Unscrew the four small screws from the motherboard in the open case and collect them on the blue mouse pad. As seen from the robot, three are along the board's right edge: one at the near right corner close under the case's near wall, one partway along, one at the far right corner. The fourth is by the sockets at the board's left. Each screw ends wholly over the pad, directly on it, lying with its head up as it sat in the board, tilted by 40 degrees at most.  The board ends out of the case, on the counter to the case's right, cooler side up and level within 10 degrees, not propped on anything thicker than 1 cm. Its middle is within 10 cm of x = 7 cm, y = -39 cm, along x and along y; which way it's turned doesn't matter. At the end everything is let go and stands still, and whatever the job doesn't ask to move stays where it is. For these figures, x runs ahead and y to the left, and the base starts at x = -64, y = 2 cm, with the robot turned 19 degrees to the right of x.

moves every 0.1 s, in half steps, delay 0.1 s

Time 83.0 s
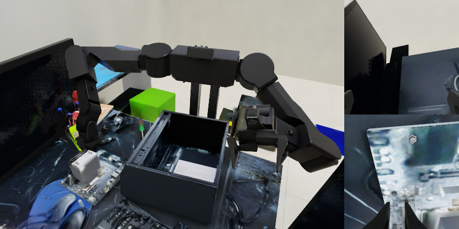C534 R409680426495599487582497443015e395581485 L551604341468528409413529540099e632629384

hold
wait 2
R499506504
R498510507498498501500
R497514509
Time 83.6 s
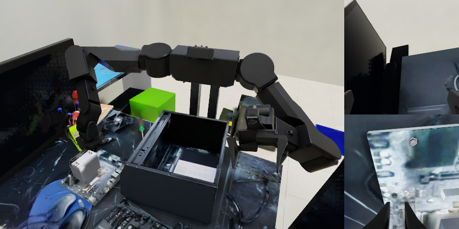C534 R410681426495599486583496444015e395581485 L551604341468528409413529540099e632629384

R494510508
R493506504
R496504501
R496504501
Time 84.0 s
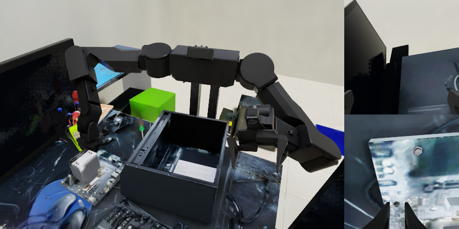C534 R409683427495599486583497444015e395582485 L551604341468528409413529540099e632629384

R498506501
R497504499
R497506499
R500500500
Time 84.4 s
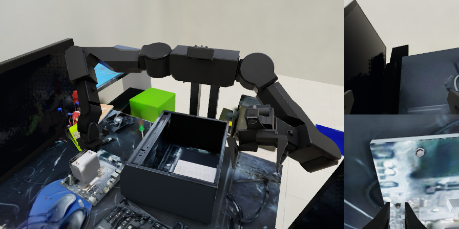C534 R409683428495599486583497444014e395582485 L551604341468528409413529540099e632629384

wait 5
R502500499500500500495
R501500497500500500495
R502500499499500498493
R504502499499498498494
R500502500500500500495
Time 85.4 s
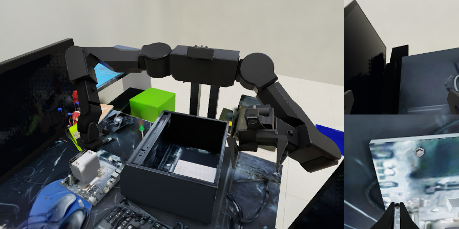C534 R409683427495599486583496444005e395582485 L551604341468528409413529540099e632629384

hold
hold
hold
R500500500500500500504
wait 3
R500500500500482500500
R498500501500466500500
R499500504500462500500
R498500507501462502500
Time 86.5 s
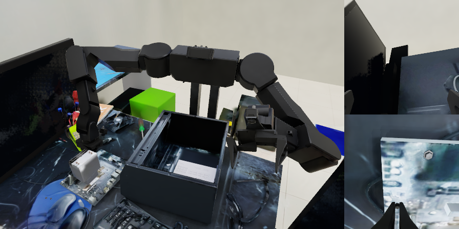C534 R409683427498599485594496465005e395581487 L550604341468528410413529540099e632629384

R498498507500464500500
R496500508500464500500
R496500508500464500500
R496498508500464500500e502504518
